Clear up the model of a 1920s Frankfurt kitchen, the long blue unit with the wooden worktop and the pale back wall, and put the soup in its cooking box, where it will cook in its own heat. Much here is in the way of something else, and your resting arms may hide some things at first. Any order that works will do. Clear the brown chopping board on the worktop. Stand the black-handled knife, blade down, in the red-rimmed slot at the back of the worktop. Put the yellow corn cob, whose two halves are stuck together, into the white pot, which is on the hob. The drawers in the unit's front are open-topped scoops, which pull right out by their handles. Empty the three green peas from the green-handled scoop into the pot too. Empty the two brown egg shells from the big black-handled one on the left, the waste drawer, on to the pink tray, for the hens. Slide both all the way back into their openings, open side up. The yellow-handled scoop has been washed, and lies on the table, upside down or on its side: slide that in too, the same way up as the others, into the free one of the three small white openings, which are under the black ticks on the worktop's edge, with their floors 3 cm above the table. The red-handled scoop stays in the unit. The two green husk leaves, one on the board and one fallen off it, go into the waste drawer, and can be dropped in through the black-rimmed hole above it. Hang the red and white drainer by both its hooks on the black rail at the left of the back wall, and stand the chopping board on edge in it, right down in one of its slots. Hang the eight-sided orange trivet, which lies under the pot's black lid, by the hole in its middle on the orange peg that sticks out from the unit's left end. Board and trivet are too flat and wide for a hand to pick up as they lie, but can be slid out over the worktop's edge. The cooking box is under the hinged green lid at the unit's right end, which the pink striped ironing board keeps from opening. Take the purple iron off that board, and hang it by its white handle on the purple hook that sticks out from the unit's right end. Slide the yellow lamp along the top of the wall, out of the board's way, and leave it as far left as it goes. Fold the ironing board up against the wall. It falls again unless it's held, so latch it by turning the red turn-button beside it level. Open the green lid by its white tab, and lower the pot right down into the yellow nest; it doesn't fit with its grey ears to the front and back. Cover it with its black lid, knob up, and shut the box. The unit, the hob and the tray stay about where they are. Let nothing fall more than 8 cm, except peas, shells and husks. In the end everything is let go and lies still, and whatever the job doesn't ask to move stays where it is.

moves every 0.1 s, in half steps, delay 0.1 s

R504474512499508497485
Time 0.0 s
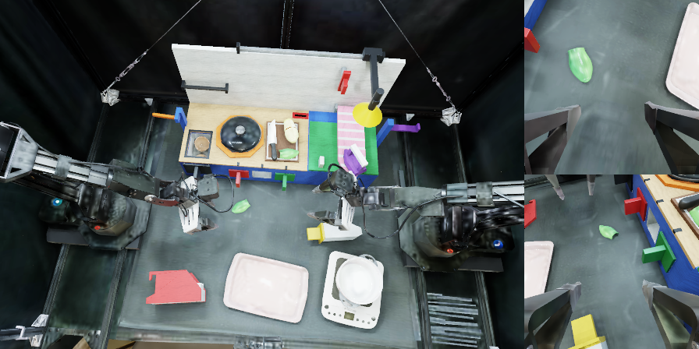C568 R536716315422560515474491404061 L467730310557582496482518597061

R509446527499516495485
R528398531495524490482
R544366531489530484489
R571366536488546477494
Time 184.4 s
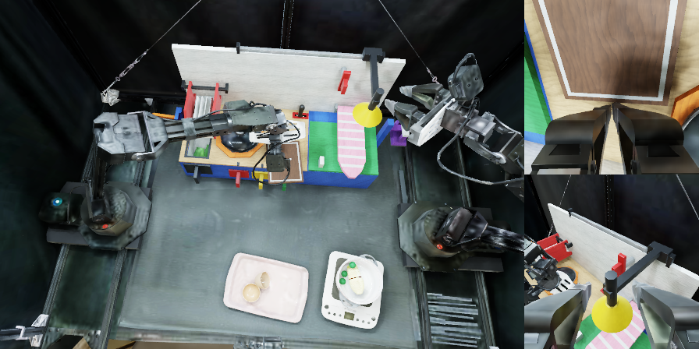C568 R570646353439532572424499435040 L518717371521595525598479497000

R498528508496502491500 L501506494
R496526507498502492500 L501506494
R495524509497502493500 L501506494
R496526507497502493500 L501506494
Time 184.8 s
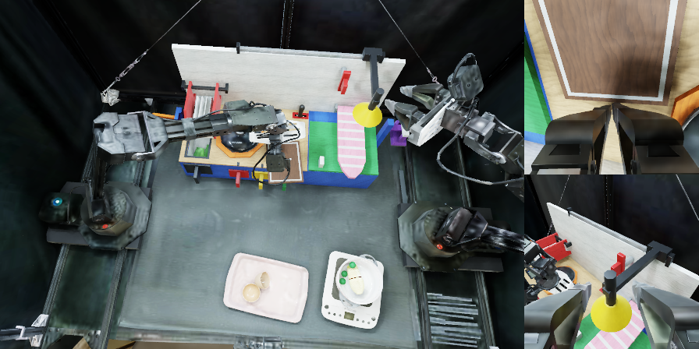C568 R570646354439533572423500436040 L518717371521595525598479497000

R494526506497500493500 L501506494
R494526506497500493500 L500506493
R496526507497502493500 L501504494
R498526508498502492500 L501506494
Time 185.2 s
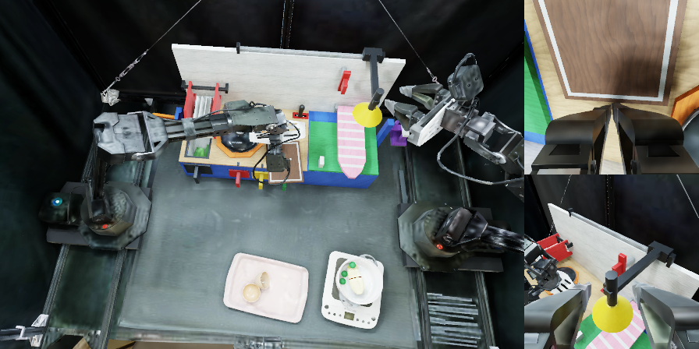C568 R570646353439532572424499435040 L518717371521595525598479497000

R496528507496502491500 L500506493
R496528507495502492500 L501506494
R496526507497502493500 L500506496
R494526506497500493500 L501504494
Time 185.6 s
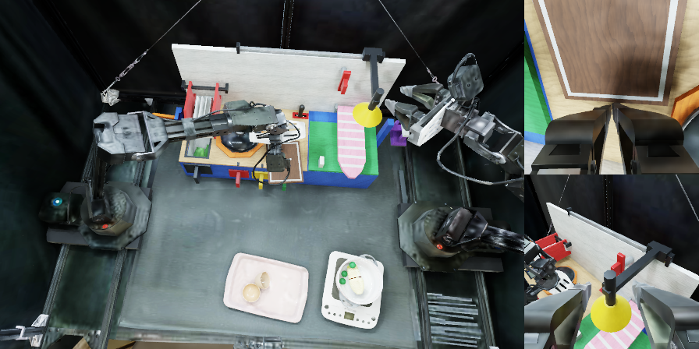C568 R570646354439533572423500436040 L518717371521595525598479497000

R494526506497500493500 L499506495
R496526507498502492500 L501504494
R498526508498502492500 L500506496
R496526507497502493500 L500504496
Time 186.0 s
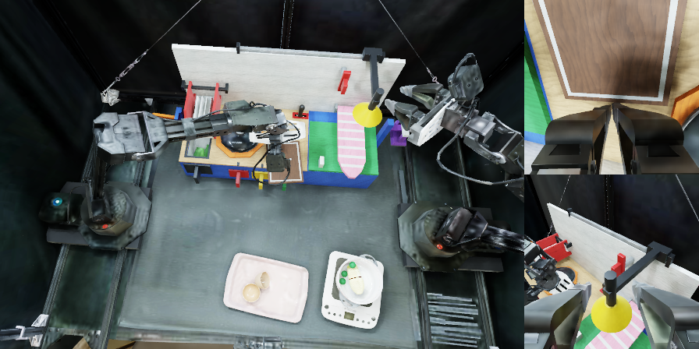C568 R570646354439532572424500435040 L518717371521595525598479497000

R494526506495500492500 L500506496
R494528506495500492500 L500504496
R494526506498502492500 L500506496
R497526510498502492500 L500504496
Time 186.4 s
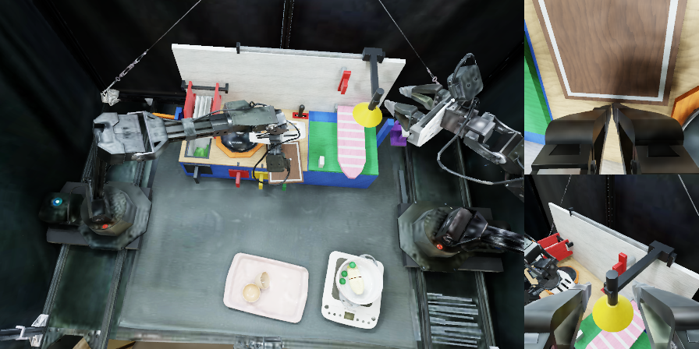C568 R570646353439533572424500435040 L518717371521595525598479497000

R496526507497502493500 L499506495
R496528507495502492500 L500504496
R494526506498500492500 L500504496
R496526507497500493500 L500506496
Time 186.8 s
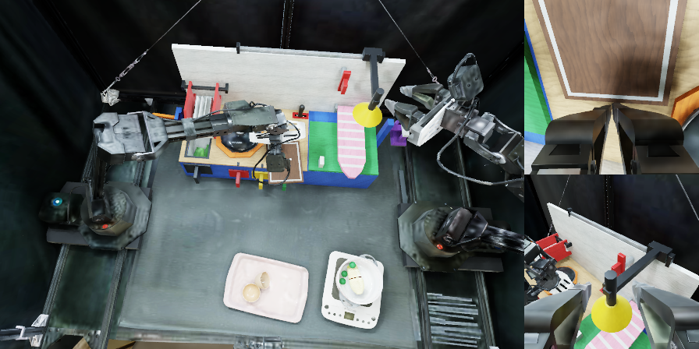C568 R570646354439533572424500436040 L518717371521595525598479497000

R496526507497502493500 L501482503500500500500
R498526508497502493500 L502460508
R496526507498502492500 L481444535505494508500
R496528507496502491500 L457432570510488515500
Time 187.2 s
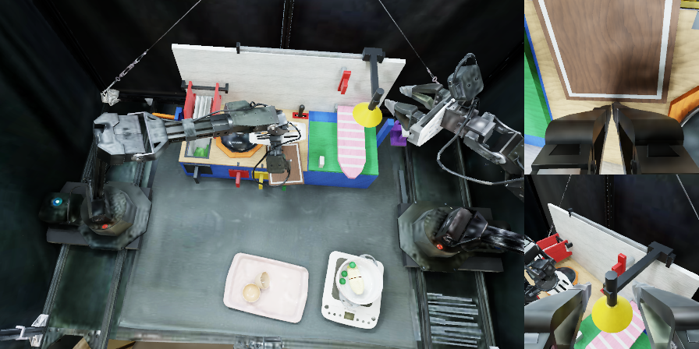C568 R570646353439532572424500435040 L518715369519595523598481497000

R496528507495502492500 L415450598515478533500
R494526506497500493500 L381472619518468548500
R494526506497500493500 L363480621519462554500
R494526506497502493500 L363478609517460553500
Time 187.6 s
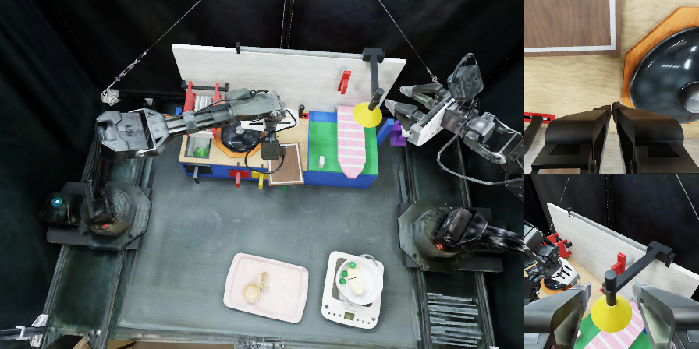C568 R570646353439533572424500435040 L504710380494595530600504507000

R496526507497502493500 L395488588515468537500
R496528507496502491500 L427504570510478525500
R496528507496500491500 L460516555507488511500
R494526506498500492500 L476520544506492506500
